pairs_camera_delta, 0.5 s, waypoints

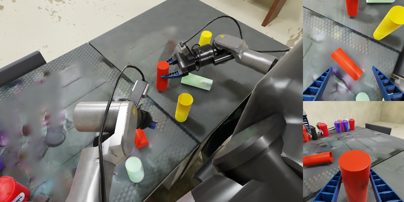R 47 -128 859, -94 35 6, -26 -79 55, 52. L -42 59 680, 18 6 98, 94 28 -19, 88. Camera 767, 1 -55 -84

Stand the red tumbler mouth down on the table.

R: position x=-3 y=+0 z=+4 rotation rx=+1.6 ry=-0.6 rz=+0.0 grip=-16 | L: position x=+3 y=+44 z=+42 rotation rx=-3.2 ry=-25.4 rz=-27.4 grip=+1
